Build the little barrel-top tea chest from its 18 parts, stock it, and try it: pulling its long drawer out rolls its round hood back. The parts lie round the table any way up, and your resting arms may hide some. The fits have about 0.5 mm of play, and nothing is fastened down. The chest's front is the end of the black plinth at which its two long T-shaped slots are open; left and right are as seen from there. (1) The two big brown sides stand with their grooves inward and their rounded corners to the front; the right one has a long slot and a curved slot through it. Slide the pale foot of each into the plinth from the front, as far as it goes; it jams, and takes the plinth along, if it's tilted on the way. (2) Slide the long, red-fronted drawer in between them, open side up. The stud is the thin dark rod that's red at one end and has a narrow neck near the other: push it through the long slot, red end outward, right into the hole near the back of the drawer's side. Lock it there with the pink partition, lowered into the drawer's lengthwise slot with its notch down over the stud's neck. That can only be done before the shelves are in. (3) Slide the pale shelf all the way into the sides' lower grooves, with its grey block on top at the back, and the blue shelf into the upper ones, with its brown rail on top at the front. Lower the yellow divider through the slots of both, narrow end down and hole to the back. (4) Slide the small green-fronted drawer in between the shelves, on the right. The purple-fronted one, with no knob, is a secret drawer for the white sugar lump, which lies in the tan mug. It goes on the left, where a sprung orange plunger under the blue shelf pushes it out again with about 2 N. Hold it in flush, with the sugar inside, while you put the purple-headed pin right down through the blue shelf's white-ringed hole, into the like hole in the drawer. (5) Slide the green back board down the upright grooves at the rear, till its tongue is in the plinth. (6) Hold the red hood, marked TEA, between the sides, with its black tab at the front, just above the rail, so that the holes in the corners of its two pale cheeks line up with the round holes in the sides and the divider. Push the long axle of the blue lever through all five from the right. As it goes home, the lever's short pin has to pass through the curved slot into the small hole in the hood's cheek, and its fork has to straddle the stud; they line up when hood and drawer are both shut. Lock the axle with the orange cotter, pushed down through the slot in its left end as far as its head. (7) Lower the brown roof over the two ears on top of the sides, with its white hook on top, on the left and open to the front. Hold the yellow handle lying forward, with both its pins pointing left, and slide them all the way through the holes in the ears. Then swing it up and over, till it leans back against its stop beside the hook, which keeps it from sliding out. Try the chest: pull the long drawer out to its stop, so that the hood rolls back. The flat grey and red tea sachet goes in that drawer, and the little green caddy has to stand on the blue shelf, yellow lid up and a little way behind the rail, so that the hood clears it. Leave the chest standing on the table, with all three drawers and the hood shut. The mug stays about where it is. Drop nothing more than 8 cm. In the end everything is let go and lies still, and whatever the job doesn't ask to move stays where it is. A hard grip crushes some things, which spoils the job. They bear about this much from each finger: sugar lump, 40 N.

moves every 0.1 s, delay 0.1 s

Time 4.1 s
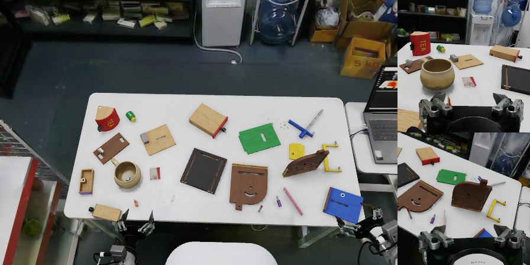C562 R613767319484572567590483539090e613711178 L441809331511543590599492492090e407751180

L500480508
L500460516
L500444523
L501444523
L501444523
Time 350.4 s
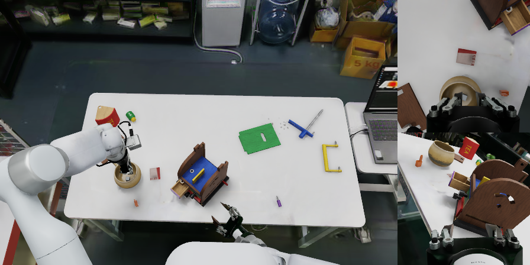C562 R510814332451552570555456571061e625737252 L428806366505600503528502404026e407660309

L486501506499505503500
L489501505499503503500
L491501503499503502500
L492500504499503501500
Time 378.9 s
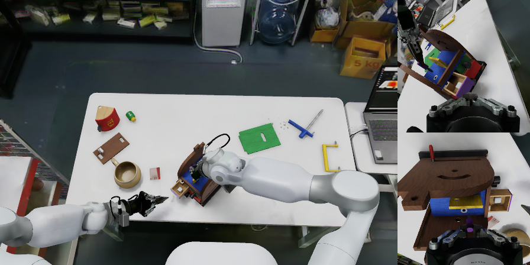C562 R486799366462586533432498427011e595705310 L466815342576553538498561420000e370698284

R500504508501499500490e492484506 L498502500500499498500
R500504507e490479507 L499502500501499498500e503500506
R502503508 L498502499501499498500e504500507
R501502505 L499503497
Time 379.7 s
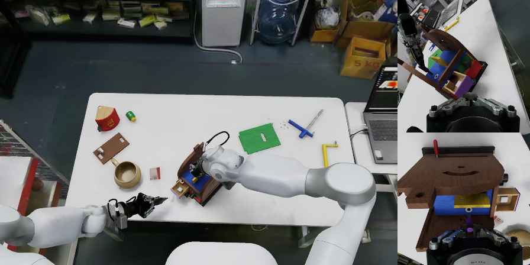C562 R487801370462586534433499426011e592699312 L465815342577550540501561421000e371699286

hold
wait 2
L505501502
L509503505
L512505506
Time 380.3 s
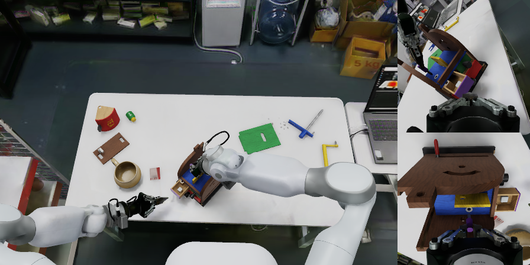C562 R487801370462586533433499426011e592698312 L467816343577550540501561421000e372700288

L511505507
L511505506e512502517
L511505506500500499500e513501518
L511504508
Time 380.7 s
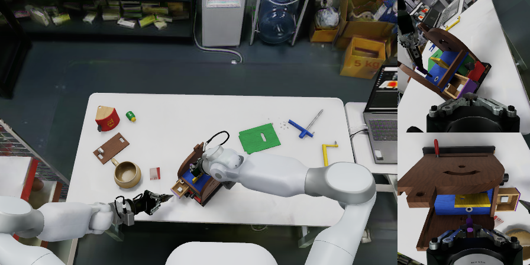C562 R487801370462586533433499426011e591698312 L472817346577549540502561421000e376701293

L511502512
L512501513
L512500512
L508500508e511498512
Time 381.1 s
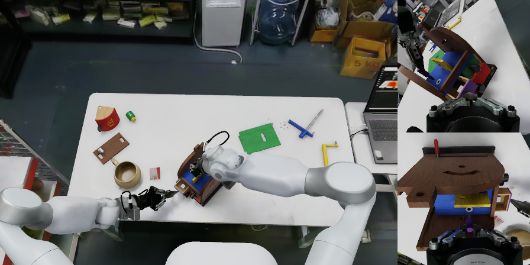C562 R487801370462586533433499426011e591698312 L475818350577549540502561421000e380701298

L506500506e511497512
L505501506
L504501507
L505500506
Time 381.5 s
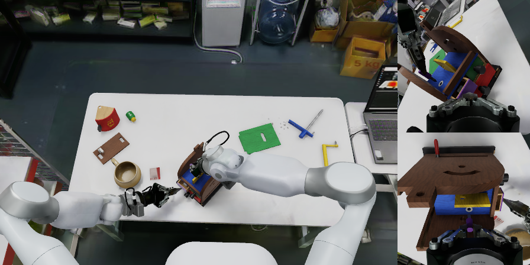C562 R487801370462586533433499426011e591698312 L478818353577549540501561421000e383701301

L505500505
L505500504
L505500505
L504499504e507497507
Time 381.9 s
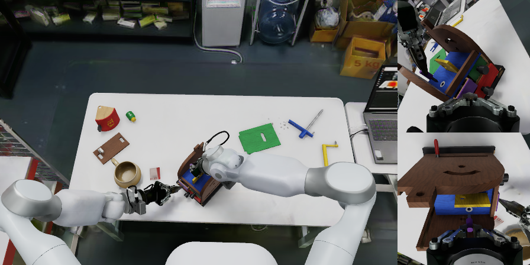C562 R487801370462586533433499426011e591698312 L480818355577550539501561421000e385701303

L502499503e506497505
hold
hold
hold
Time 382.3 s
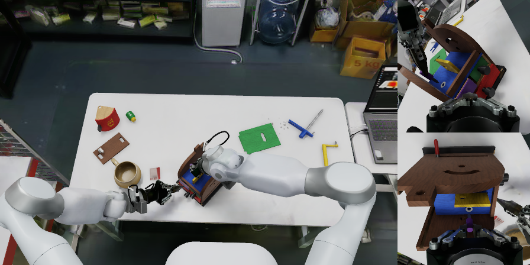C562 R487801370462586533433499426011e591698312 L480818355577550539501561421000e386700304

hold
R500502500501500499490 L502499502
R500503500 L503499503
R500502499 L503499503
R500502499e495488503 L503499504
Re495488503 L503499503
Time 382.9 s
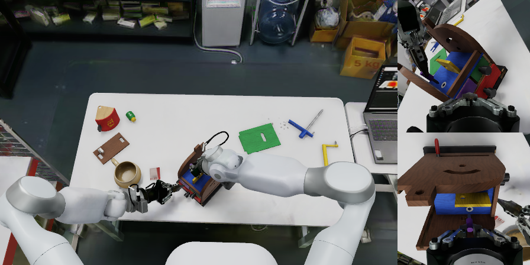C562 R486802370462586534432499426011e591698313 L481818356577550539501561421000e387700305

L502499502
hold
hold
hold
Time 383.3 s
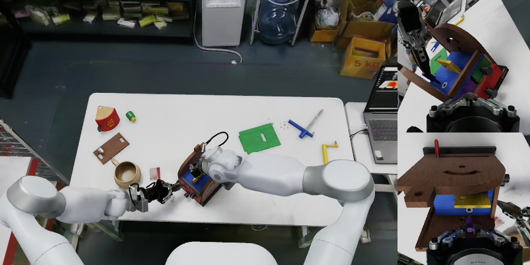C562 R486802370463586534433500426011e590696313 L481818356577550540501561421000e387700305

hold
hold
hold
hold
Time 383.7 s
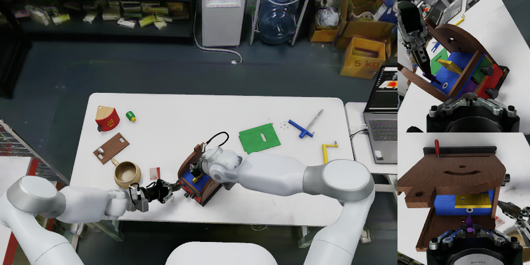C562 R487802370463586534433500426011e590696313 L481818357577549540501561421000e387700305

hold
R500502499
R500504500
R500506500
R501507500e495495502
R501507500e494493503
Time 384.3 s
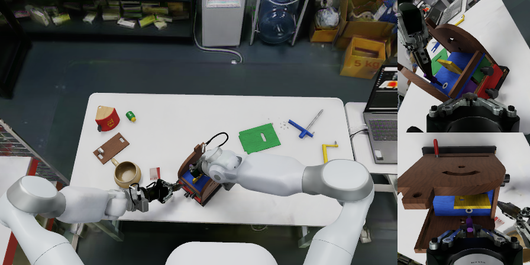C562 R486803369462586534433500426011e589695313 L481818357577549540501561421000e387700305

R502505501
R502503502
R501502501
hold
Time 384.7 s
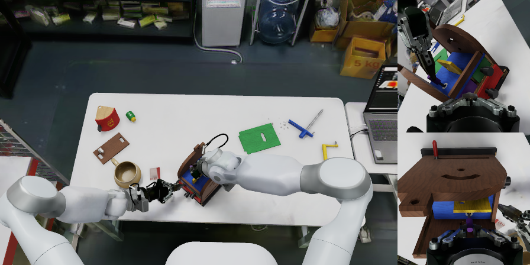C562 R486804369462586534433500426011e588694314 L481818357577549540501561421000e387700305

hold
R501502501
R500504501
R500505501
R501506500
R501507500
R501508500e495498502
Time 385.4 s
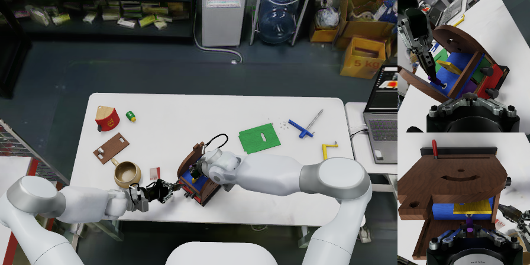C562 R486805370462586534433500426011e587694314 L481818357577549540501561421000e387700305

R501507500e495498502
R501502500
hold
hold
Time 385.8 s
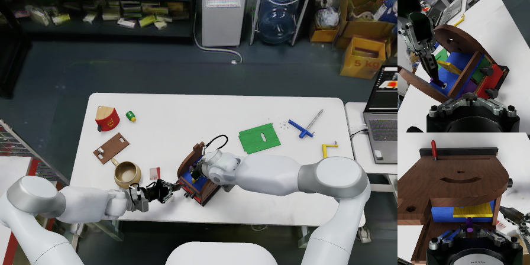C562 R486807370462586534433500426012e586694315 L481818357577549540501561421000e387700305

R501502500
R501503500
R501504500
R501505500
R501506500
R501507500
R501507499
R502507499
R502506499
R502506498
R503506498
R503506498
R502506498
R502506498
R503506498
R503506498
R503506498
R502506498
R502506498
R503506498500500499514
R503506498500500499509
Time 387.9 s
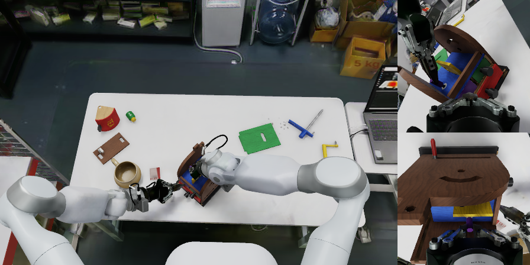C562 R486807370462586535433500426012e586695315 L481818357577549540501561421000e387700305

R502506498499500499506
hold
hold
hold
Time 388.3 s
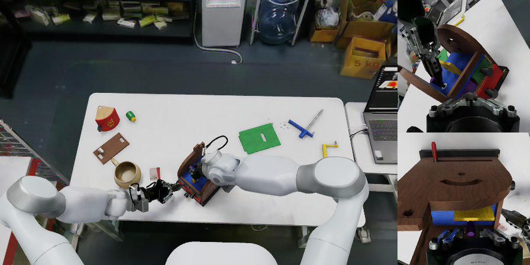C562 R486809370463586534433500426020e586695315 L481818356577549540501561421000e387700305

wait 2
R501497499
R502495498
R503492498
R504491499
R506486498
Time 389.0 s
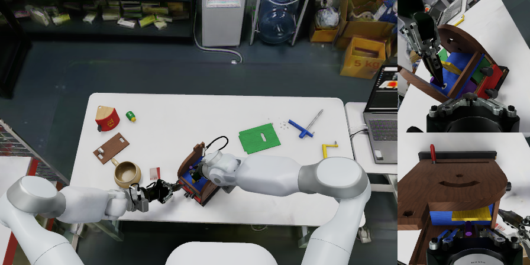C562 R487807368463586533433500426020e588693314 L481818356577549540501561421000e387700305

R509480496
R509477495
R509477494
R505486497
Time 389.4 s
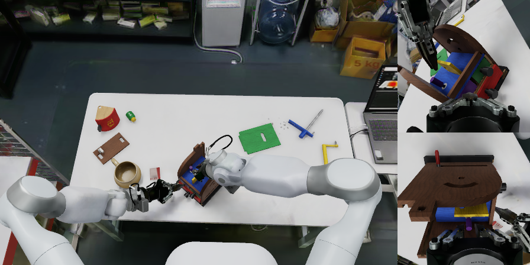C562 R491799365463587533433500426020e591690312 L481818356577549540501561421000e387700305

R502494501
hold
hold
R501499501
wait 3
L499500499
L497500497
L496500496
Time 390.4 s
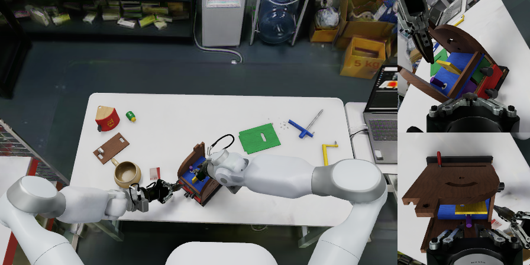C562 R491798365463586534433500426020e593688311 L481818356577549540502561421000e387700305

L496501495
L492498492
L488497490
L487496490
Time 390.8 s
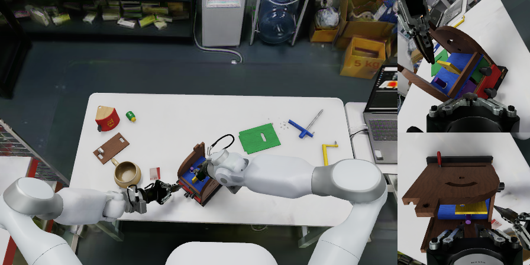C562 R491798365463586534433500426020e593688311 L478817355577549540502562421000e385699303

L492498493e498493498
L494499494e499494499
L494499493
L493499493
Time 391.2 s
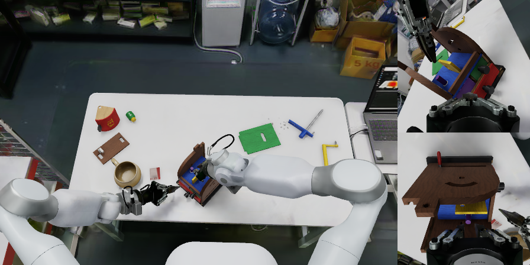C562 R491798365463586534433500426020e593688311 L476815353577549540502562421000e384697302

L493499493
L493499493
L494499493
L496500494
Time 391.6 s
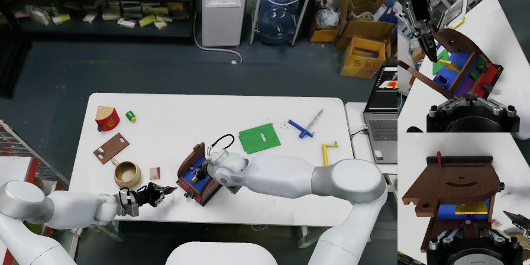C562 R491798365463586534433500426020e593688311 L473814352577549540502562421000e382696300

L498501496
L498502496
L498502497
L499502497
L499502497
L499502498
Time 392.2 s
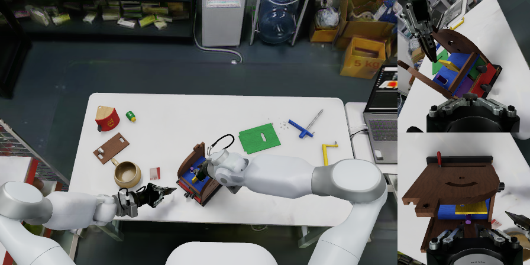C562 R491798365463586534433500426020e593688311 L473814351577549540502561421000e381696299

L499501498
hold
hold
hold
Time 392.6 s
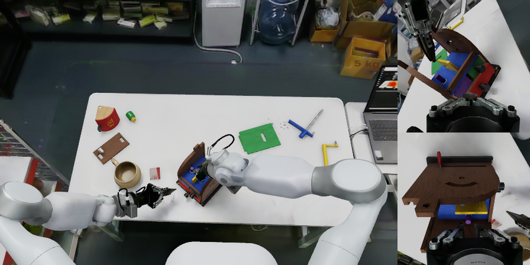C562 R491798365463586534433500426020e593688311 L473814351577549540502561421000e381696299

hold
R509500512500503501540
R518500524499506501540
R524500532499507500531
R514500519499504500513
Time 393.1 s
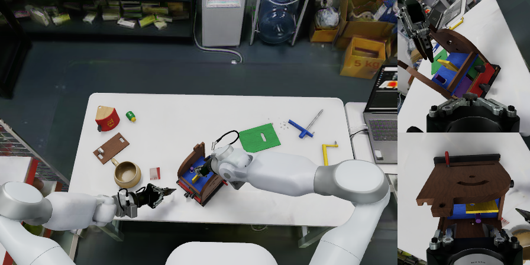C562 R497798373464586535429499430058e595688310 L473814351577549540502561421000e381696299

R516501518499505501500
R520502522499506501500
R527503529499507501500e502495498
R516503516499504501500e498493500
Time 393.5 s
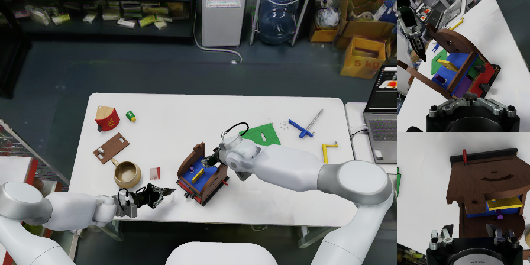C562 R503798380465586537424497435062e596688309 L473814351577549540502561421000e381696299

R519502517500504499500
R521503519499505500500
R528504525500506500500
R519504516500504500500
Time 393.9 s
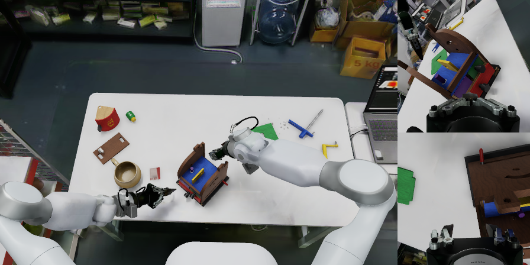C562 R513799389468586539420497441062e596687308 L473814351577549540502561421000e381696299

R519507513499504500500
R523509516499505501500
R531510521500506500500
R520507513500504500500
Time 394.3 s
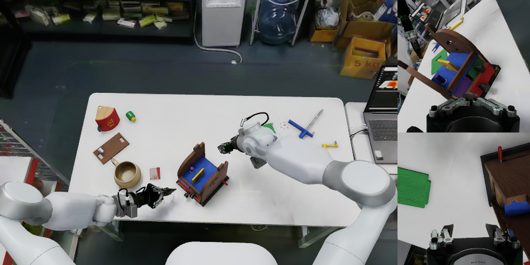C562 R523801395470586541416496446062e598689308 L473814351577549540502561421000e381696299

R519508511500504500500
R524511513499504500500e500502500
R533513517499505500500e501503500
R521508512500504500500
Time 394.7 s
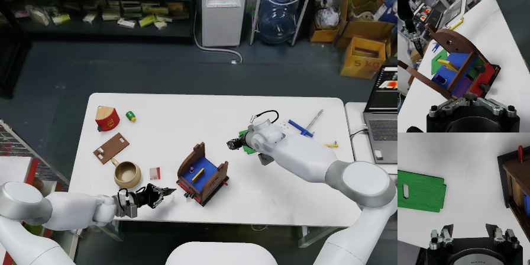C562 R531804399472586542413496450062e599690307 L473814351577549540502561421000e381696299

R520509510500504500500
R525513511500504500500
R533515514500505499500
R521510508500503500500
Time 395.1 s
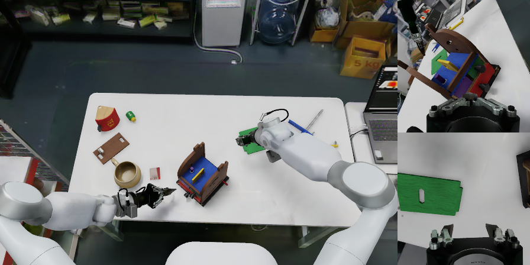C562 R542809405475586544410497456062e599692307 L473814351577549540502561421000e381696299

R520510508500503500500
R526514510500504500500
R534517511500505499500
R522511506500503499500
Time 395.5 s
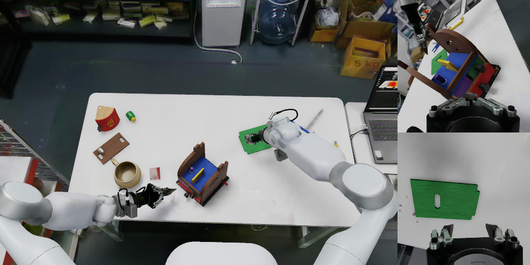C562 R552813409478586545408497461062e600695307 L473814351577549540502561421000e381696299

R521511506500503499500
R525514508500503500500
R531516508500504499500
R522512505500503499500
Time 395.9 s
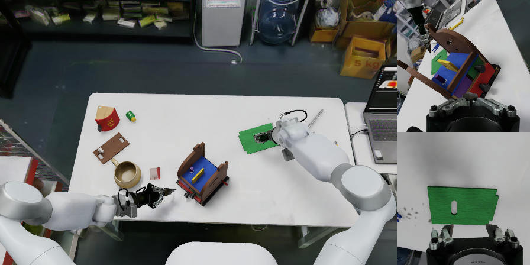C562 R560817411480586546407497464062e600698307 L473814351577549540502561421000e381696299

R517509504
R516509503500502500500
R517509503
R513508502500502500500
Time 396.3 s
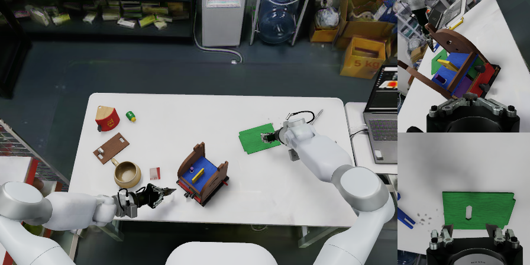C562 R568820413482586547406498467062e600701306 L473814351577549540502561421000e381696299

R511506502
R508505500
R508505500500501499500
R508505501
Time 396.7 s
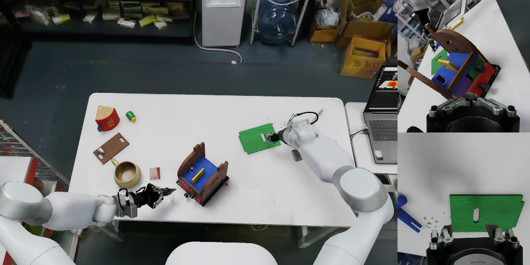C562 R572822413483586548405498468062e600702306 L473814351577549540502561421000e381696299

R507505501
R506505501500501500500
R503504500
R500503499
